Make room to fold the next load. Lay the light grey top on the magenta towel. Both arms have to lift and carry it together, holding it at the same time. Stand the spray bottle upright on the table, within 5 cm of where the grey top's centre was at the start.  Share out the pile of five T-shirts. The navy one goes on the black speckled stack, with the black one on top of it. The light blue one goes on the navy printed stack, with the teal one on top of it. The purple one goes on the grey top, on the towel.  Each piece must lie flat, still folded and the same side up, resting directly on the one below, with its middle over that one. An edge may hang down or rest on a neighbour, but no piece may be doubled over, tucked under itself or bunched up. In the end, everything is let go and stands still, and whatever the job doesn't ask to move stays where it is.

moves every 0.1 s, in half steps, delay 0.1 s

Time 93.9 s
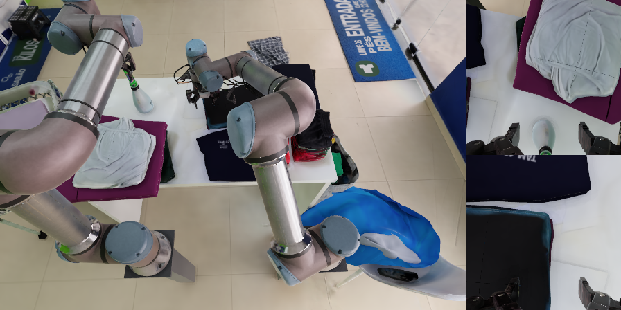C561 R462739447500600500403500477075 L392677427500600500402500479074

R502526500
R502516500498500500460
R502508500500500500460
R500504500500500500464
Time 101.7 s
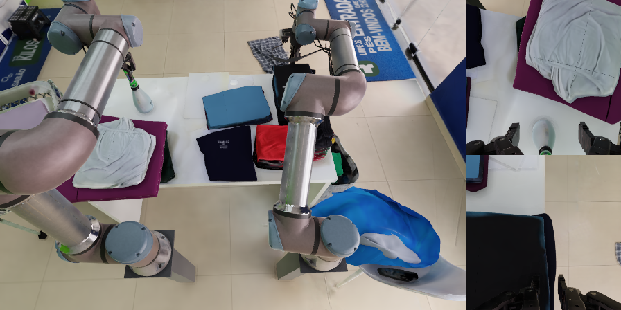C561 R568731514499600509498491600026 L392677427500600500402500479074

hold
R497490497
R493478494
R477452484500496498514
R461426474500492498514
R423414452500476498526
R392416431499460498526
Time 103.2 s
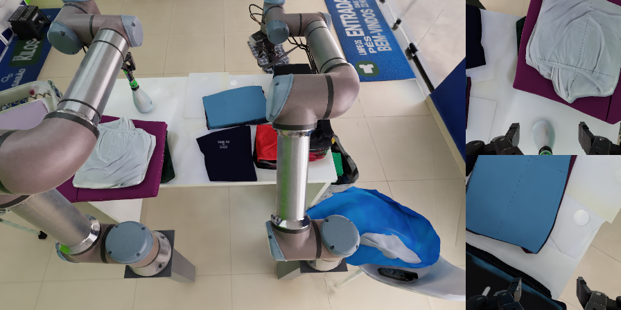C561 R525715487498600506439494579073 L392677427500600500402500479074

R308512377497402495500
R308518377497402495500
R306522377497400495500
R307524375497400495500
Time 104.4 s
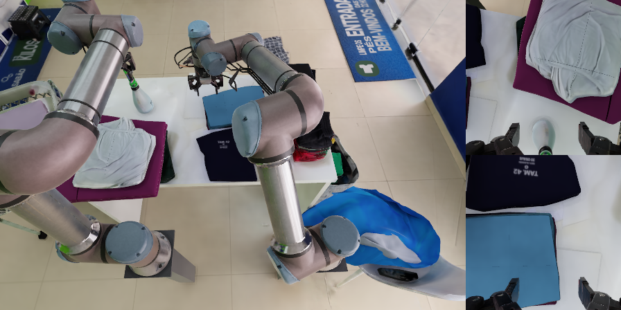C561 R464722449500600500402500482075 L392677427500600500402500479074

R482502489500490500500
R491500496
R496500499
hold
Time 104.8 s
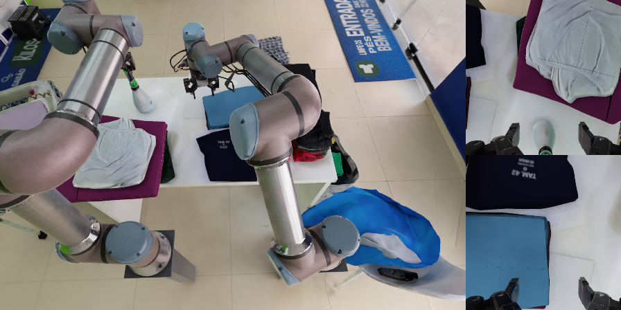C561 R462722448500600500402500479075 L392677427500600500402500479074

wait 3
R500510498
R500520498
R501546494500498500500
R502572490500496500500
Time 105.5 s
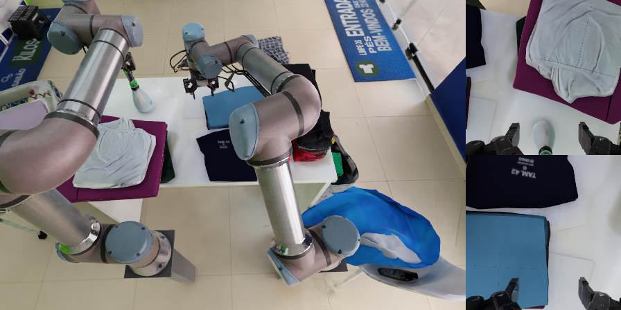C561 R462724448500600500402500479075 L392677427500600500402500479074

R502592490
R502608490500494500500
R502604492
R501596494
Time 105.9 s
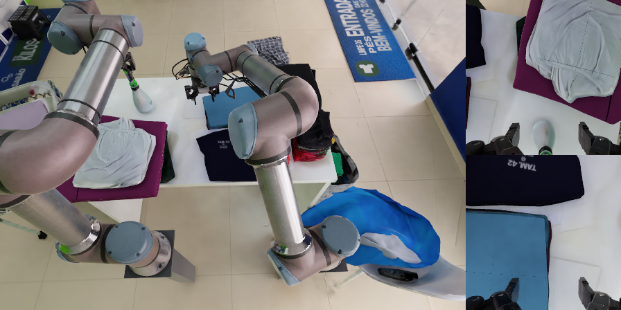C561 R462736447500600500403500477075 L392677427500600500402500479074

R501576496500498500460
R501560496500500500460
R501540496500500500460
R503526497
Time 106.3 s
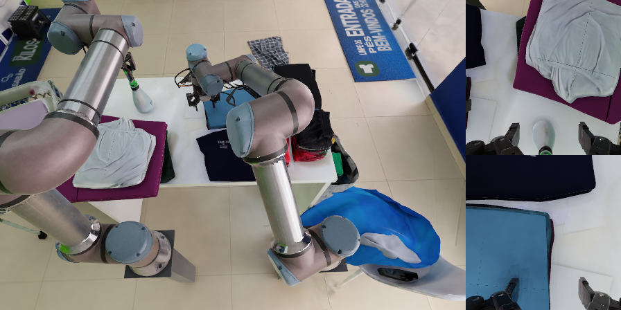C561 R462743446500600500403500476055 L392677427500600500402500479074

R502514499498500500460
R502508499498500500460
R502504499498500500465
R502504499500500500465
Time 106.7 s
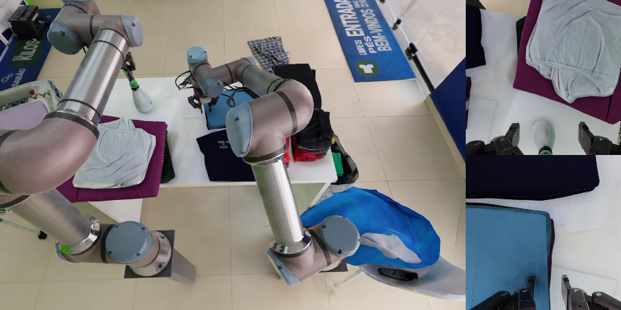C561 R462744446500600500403500476024 L392677427500600500402500479074

R502502500500500500476
R500502500500500500490
R500502500500500498490
R500500500500500498490
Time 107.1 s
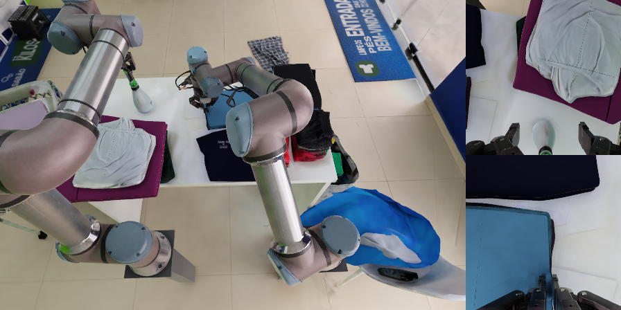C561 R462744446500600500403500476010 L392677427500600500402500479074

hold
hold
R498486500
R498474500
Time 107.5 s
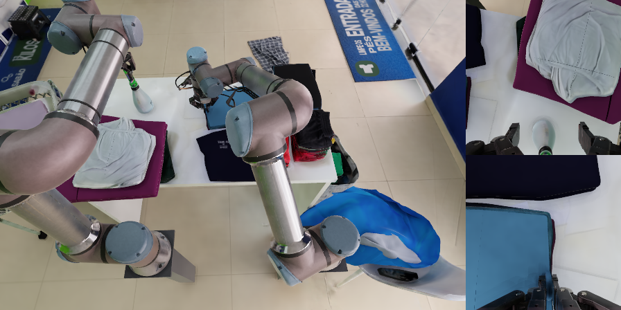C561 R462744446501600500403500476009 L392677427500600500402500479074

R496438499
R494404499
R503366503
R515344506
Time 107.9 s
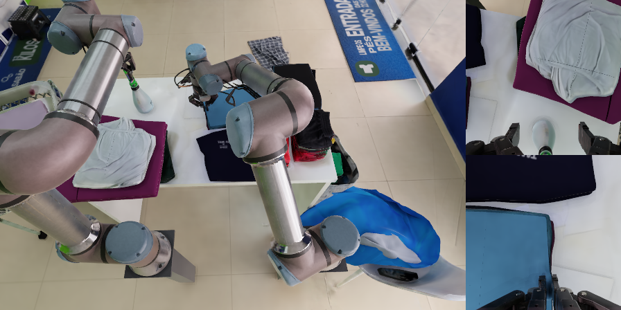C561 R462738446501600499403501476009 L392677427500600500402500479074

R547332512
R576326519
R611328528
R634332534
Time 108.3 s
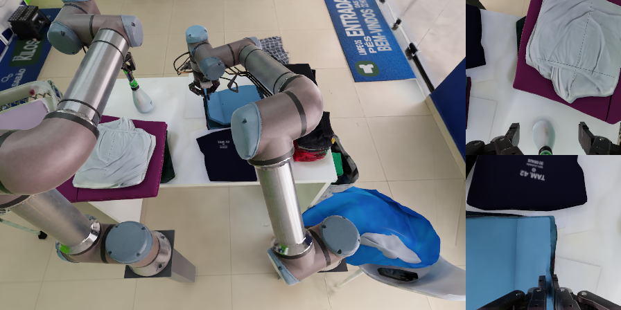C561 R470717448501600499403501476009 L392677427500600500402500479074

R651334538
R659334538501498502490
R661332539501494502490
R661330539501492502490
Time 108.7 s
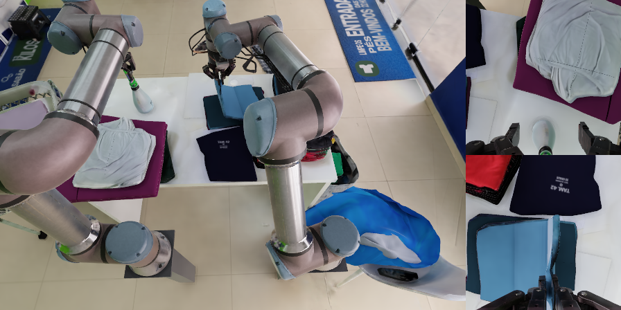C561 R486700452501600499403500476009 L392677427500600500402500479074

R652326534502484500490
R644320532502476500490
R612326522502458500490
R586334511502444500490
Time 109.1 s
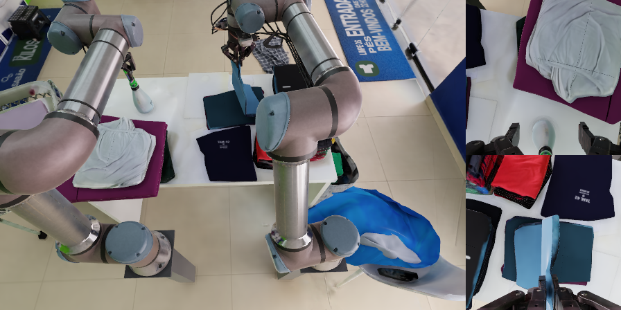C561 R505678457500600499406500466009 L392677427500600500402500479074

R535362490500426500490
R495390470500412500490
R453424449500398500490
R422448435502390500490
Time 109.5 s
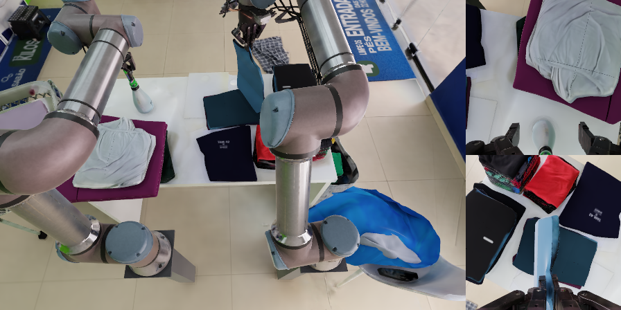C561 R508665456500600499420500441009 L392677427500600500402500479074

R398468423501384502490
R385480415501380502490
R382496412500380500490
R382504412502382500490
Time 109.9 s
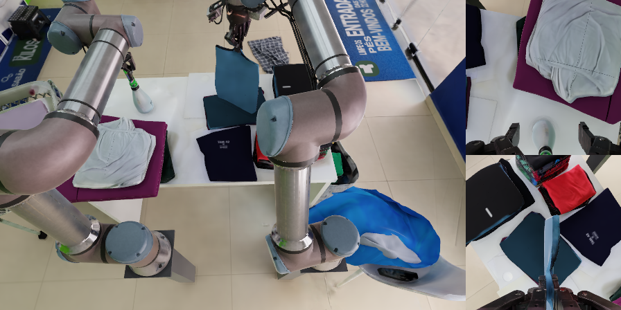C561 R496662447500600499457500410009 L392677427500600500402500479074

R404530416502396500490
R427552420502408500490
R458572407502432500490
R480584392500452500490
